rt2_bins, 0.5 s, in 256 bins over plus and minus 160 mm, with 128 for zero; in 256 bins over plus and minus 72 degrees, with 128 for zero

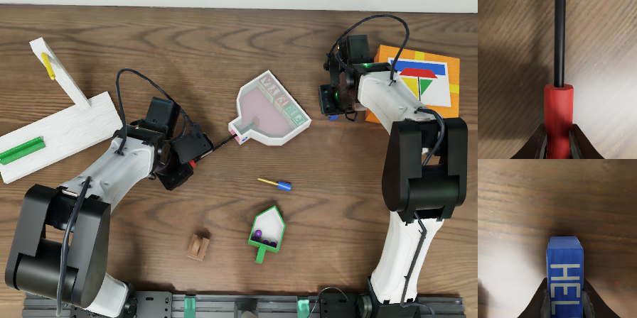R 471 -209 22, 26 4 -97, 14 -99 0, 18. L 296 149 33, 12 -18 -98, -80 -59 1, 16. Camera 27 30 892, 33 -1 -95, 1 -100 2

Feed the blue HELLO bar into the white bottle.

0 119 146 200 127 123 103 255 102 161 128 128 129 126 255
